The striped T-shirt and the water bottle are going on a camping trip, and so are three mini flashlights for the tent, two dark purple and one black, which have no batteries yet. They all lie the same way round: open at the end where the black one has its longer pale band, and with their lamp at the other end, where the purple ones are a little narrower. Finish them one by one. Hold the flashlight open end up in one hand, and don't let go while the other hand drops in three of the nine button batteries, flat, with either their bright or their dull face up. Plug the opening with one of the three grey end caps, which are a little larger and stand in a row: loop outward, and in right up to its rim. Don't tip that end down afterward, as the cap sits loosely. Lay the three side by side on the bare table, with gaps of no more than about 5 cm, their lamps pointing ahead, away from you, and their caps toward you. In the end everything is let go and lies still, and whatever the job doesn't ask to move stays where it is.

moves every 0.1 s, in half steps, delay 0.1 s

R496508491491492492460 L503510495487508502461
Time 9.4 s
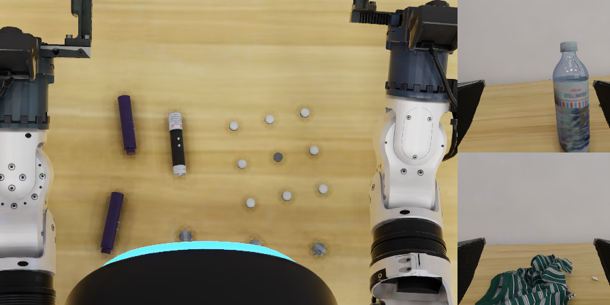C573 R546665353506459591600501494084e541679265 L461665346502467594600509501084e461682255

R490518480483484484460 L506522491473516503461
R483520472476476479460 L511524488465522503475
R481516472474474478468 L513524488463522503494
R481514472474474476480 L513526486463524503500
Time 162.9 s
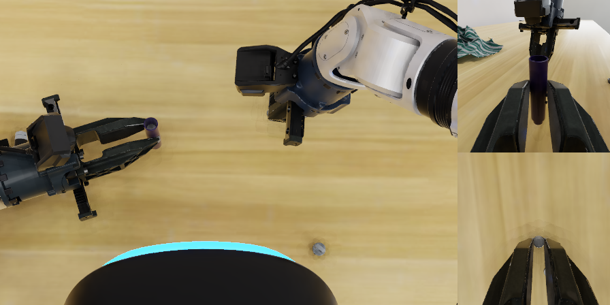C573 R513702325463593503507500600008e556635295 L489694315595500531531500405012e440673263

R461392482
R442422474
R433454470
R432476472
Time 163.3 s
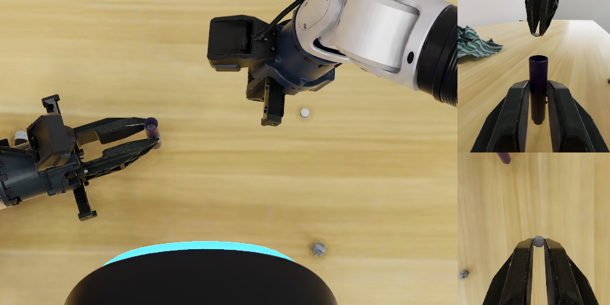C573 R504689321463593501506501600008e554627295 L489694315595500531531500405012e440673263

R458482485
R462488488
R463492491
R459494490
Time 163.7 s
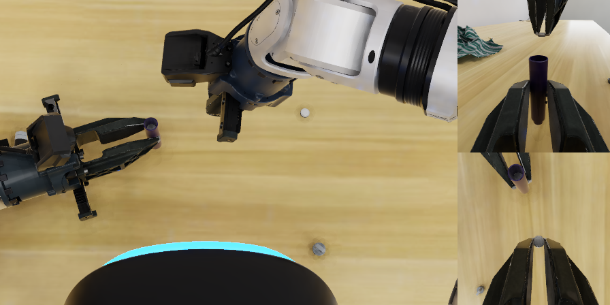C573 R497688318463593500506502600008e549627297 L489694315595500531531500405012e440673263

R468492496
R474492497
R480492498
R480492498
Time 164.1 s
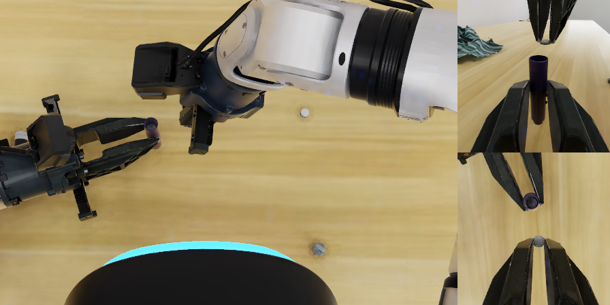C573 R493688316464593501506502600008e546628298 L489694315595500531531500405012e440673263

R480492498
R478492498
R480492500
R484490501
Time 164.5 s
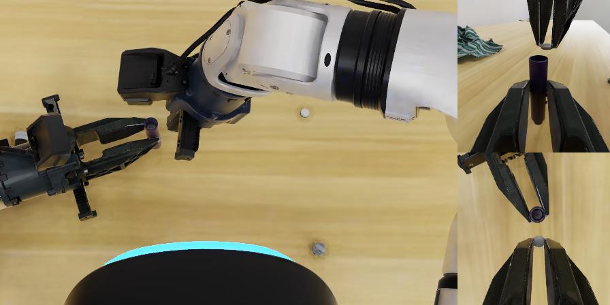C573 R490688315464593501506502600008e544628299 L489694315595500531531500405012e440673263

R489490502
R493490503
R493490503
R493490503
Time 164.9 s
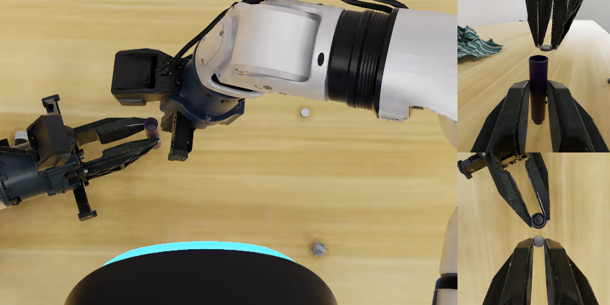C573 R490688315464593501507501600008e543628299 L489694315595500531531500405012e440673263

R493492503
R496494501
R498496500
hold
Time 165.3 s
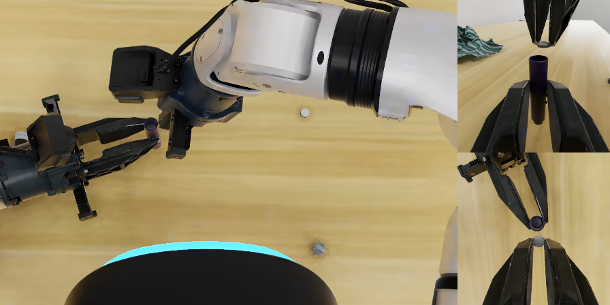C573 R489687316463593502507501600008e543628299 L489694315595500531531500405012e440673263

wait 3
R494502501
R487504502
R487504502
R489504502
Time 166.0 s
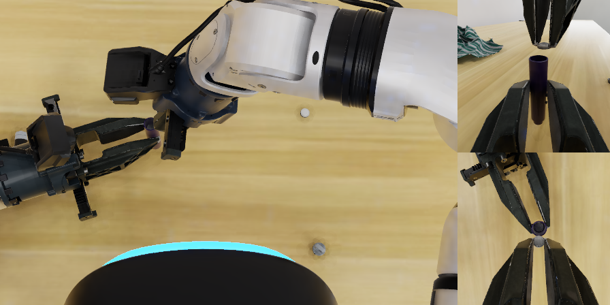C573 R488688315462593501507502600008e542628299 L489694315595500531531500405012e440673263

R487504502
R490504500
R496502501
hold
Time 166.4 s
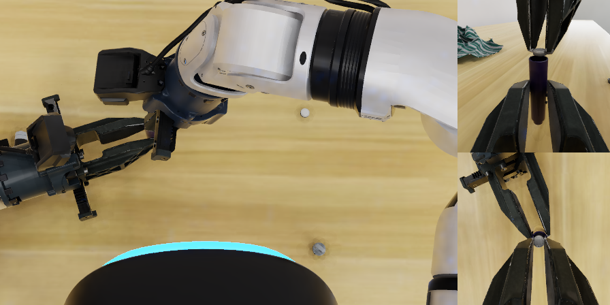C573 R486688316462593501507501600008e540629299 L489694315595500531531500405012e440673263

hold
hold
R500502500498500498504
hold
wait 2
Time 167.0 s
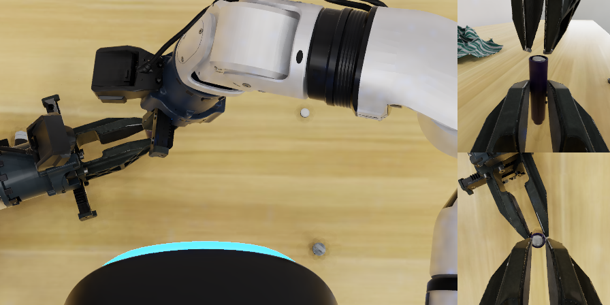C573 R486688316463593502507501600010e540629299 L489694315595500531531500405012e440673263

hold
hold
R520500500
R539498500
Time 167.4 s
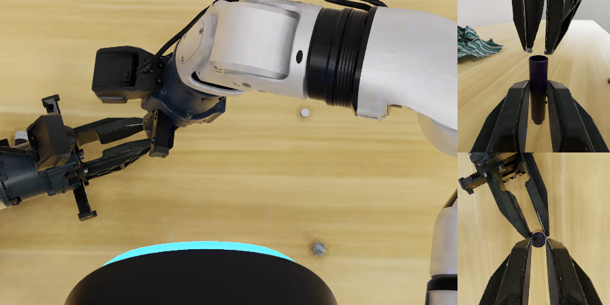C573 R487688316463593501508502600010e542629299 L489694315595500531531500405012e440673263

R558512504500500500509
R564528509500496500509
R553530511502496500506
R554532517
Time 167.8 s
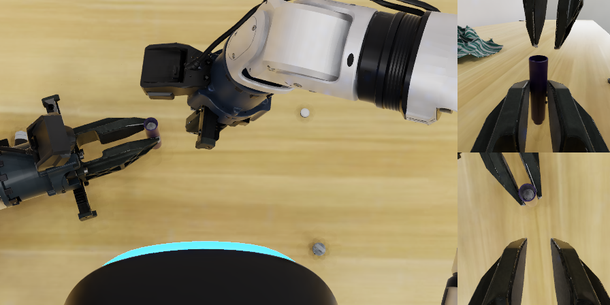C573 R498691318463593502509502600019e549629297 L489694315595500531531500405012e440673263

R558538518
R561540520
R563540523
R561538522
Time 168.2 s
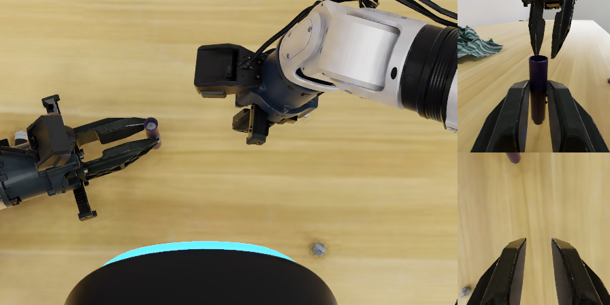C573 R508697320462593501508502600019e555632295 L489694315595500531531500405012e440673263

R557534522
R540524516
R532520513
R530518512
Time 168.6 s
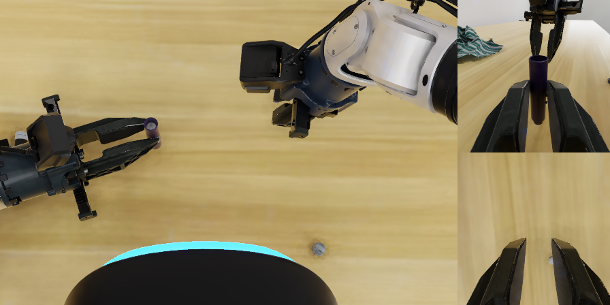C573 R515702323462593501507502600019e559635294 L489694315595500531531500405012e440673263

R531518510
R525514509
R521512506
R519510506
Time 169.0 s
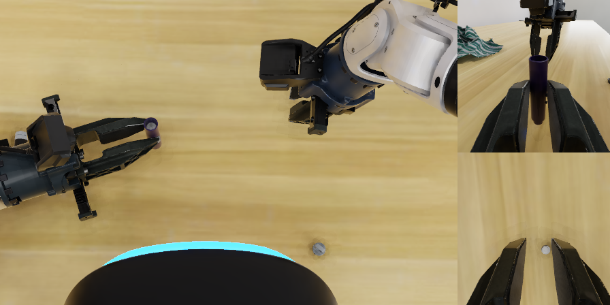C573 R519705325462592501507501600019e560636293 L489694315595500531531500405012e440673263

R518510504
R518510504
R520512504
R516508503
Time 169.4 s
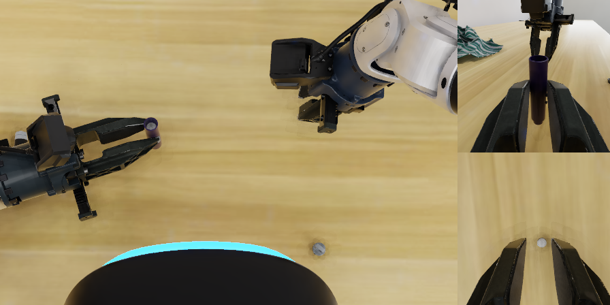C573 R522706326462592502507501600019e560637293 L489694315595500531531500405012e440673263

R510506502
R506502499
R506502499
R504504499
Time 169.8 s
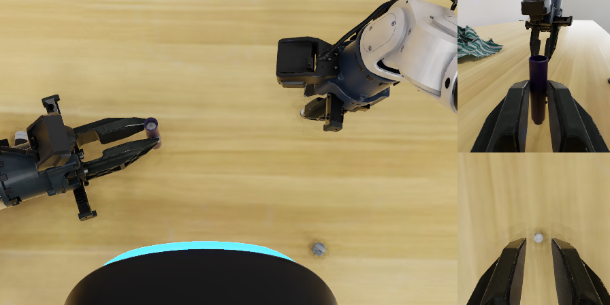C573 R522706326462592502507501600019e560637292 L489694315595500531531500405012e440673263

R504504499
R504502499
hold
hold
hold
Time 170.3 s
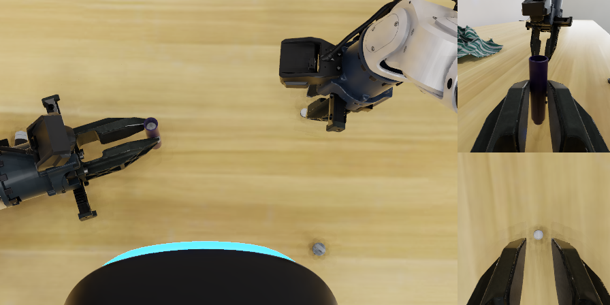C573 R523707326462593502507501600019e560638292 L489694315595500531531500405012e440673263

hold
R498512500
R494524501
R495524503
R499516506
R501510504
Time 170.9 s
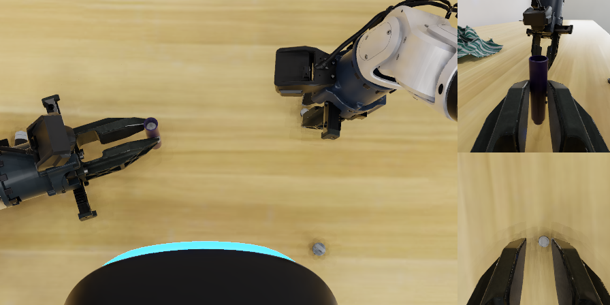C573 R522710326462593501507502600019e559640293 L489694315595500531531500405012e440673263

R498510502
R498506502
R498504502
R500502502500500500487
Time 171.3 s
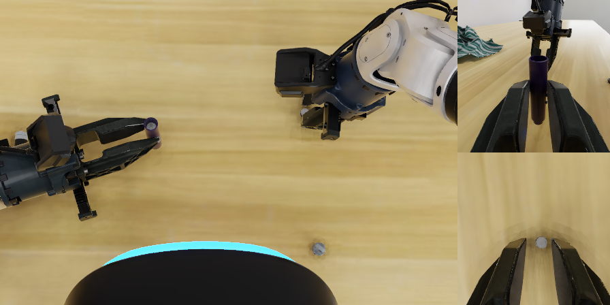C573 R522711326462592501507502600019e559641293 L489694315595500531531500405012e440673263

R500502500500500500487
R498502498498500500493
hold
hold
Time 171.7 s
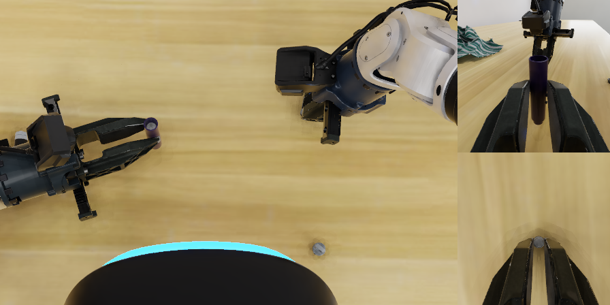C573 R522711327462593502507501600008e559640293 L489694315595500531531500405012e440673263

hold
R495484497
R493468496
R487436495
R482414496
R471396492
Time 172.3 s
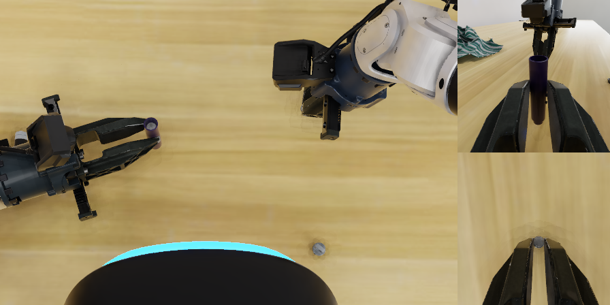C573 R522703326464593502507501600008e560635293 L489694315595500531531500405012e440673263

R462392486
R445418479
R432448474
R431468476
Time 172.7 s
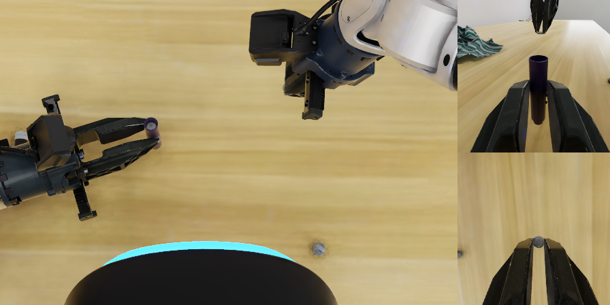C573 R513689323464593500506502600008e558627293 L489694315595500531531500405012e440673263

R427478479
R429488480
R430494482
R453492491
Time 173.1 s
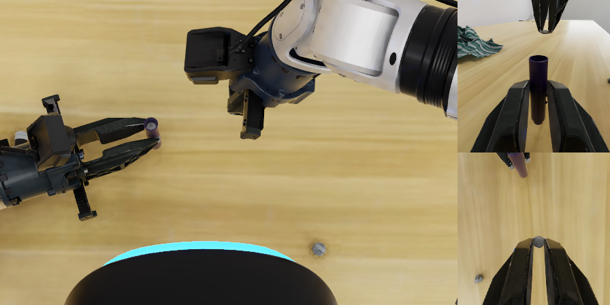C573 R501688318464593499506503600008e552626296 L489694315595500531531500405012e440673263

R462490496
R465490499503502505500
R462490495
R468490498
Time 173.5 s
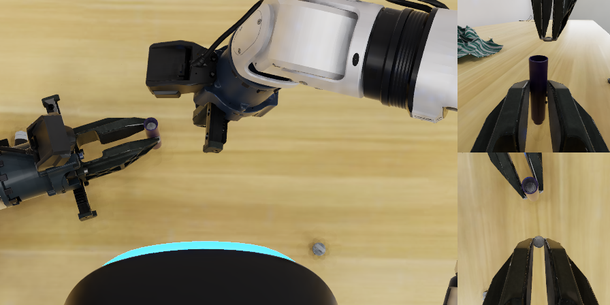C573 R495688316464593500506503600008e547627298 L489694315595500531531500405012e440673263

R474492499
R478490500
R481490502
R480490500
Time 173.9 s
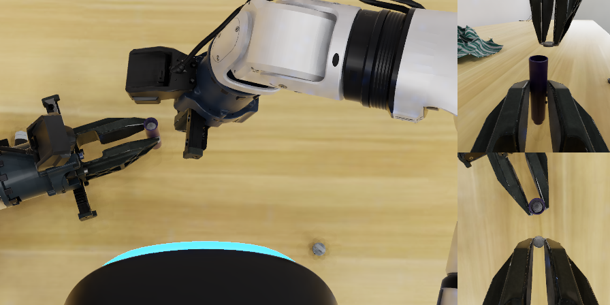C573 R492688315464593500506503600008e545628298 L489694315595500531531500405012e440673263

R477490502
R481490502
R487490504
R493488505
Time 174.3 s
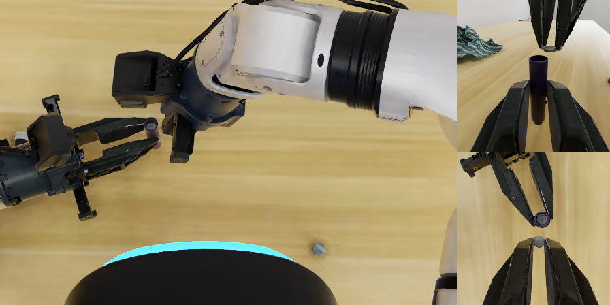C573 R490689315464593500506502600008e543628299 L489694315595500531531500405012e440673263

R493490505
R493490505
R495490505
R495492503
R498494502
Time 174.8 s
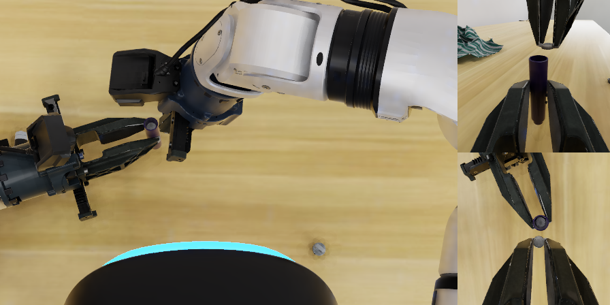C573 R489688315463593500506502600008e543628299 L489694315595500531531500405012e440673263

hold
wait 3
R496502501
R489504502
R487504502
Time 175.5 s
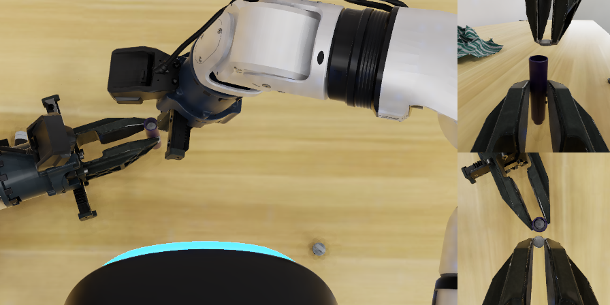C573 R488687315462593501506502600008e542628299 L489694315595500531531500405012e440673263

R487506504
R487506504
R489504502
R495504503
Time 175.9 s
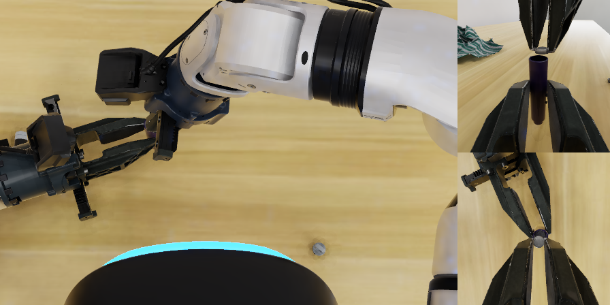C573 R486688315462593501506502600008e540629299 L489694315595500531531500405012e440673263

hold
hold
hold
hold
hold
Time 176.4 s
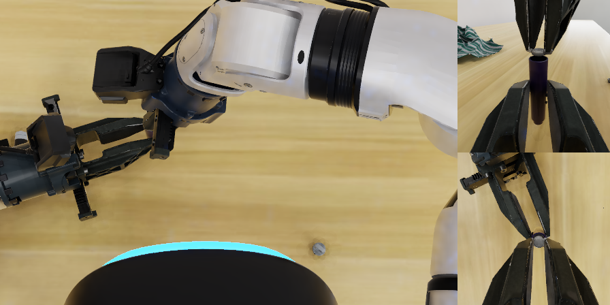C573 R486688316462593501507502600008e540629299 L489694315595500531531500405012e440673263

hold
hold
R500502500500500498504
hold
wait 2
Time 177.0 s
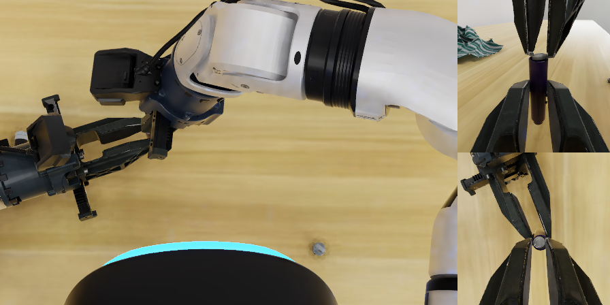C573 R486688315462593500506502600010e539629299 L489694315595500531531500405012e440673263

hold
hold
R523498496
R544496493
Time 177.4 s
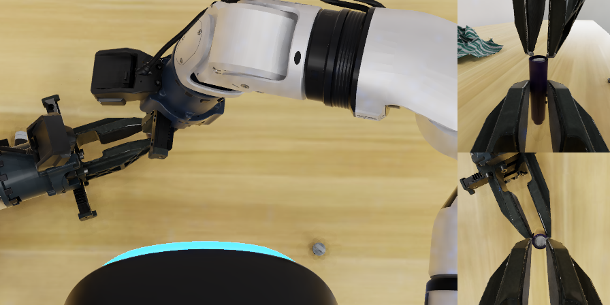C573 R487688316463593501507502600010e542629299 L489694315595500531531500405012e440673263

R558508475500500500513
R559524459498498502513
R555530450498496502508
R555530450
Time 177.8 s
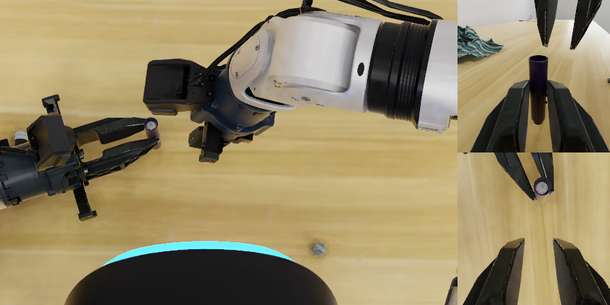C573 R500692311463593502509501600023e553630296 L489694315595500531531500405012e440673263

R553530449
R555532448
R534522462
R534522462
